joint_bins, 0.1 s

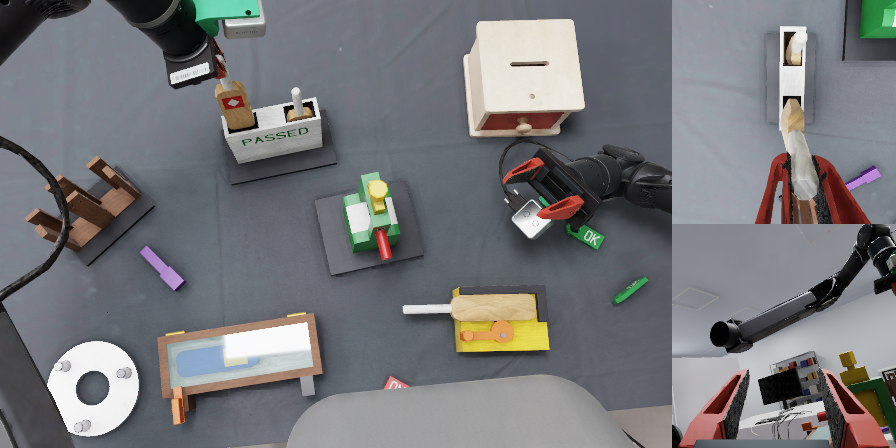R joints 3 139 -108 107 -92 73, 377 -201 215, -24 80 56, 85 44 -27, 56. L joints -52 158 -108 -16 85 36, 552 163 299, 1 -23 -97, -100 -7 0, 12. Camera 211 64 921, 22 -3 -98, -12 -99 0

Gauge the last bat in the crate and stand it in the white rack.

128 128 128 128 128 128 147 130 128 130 130 126 127 0
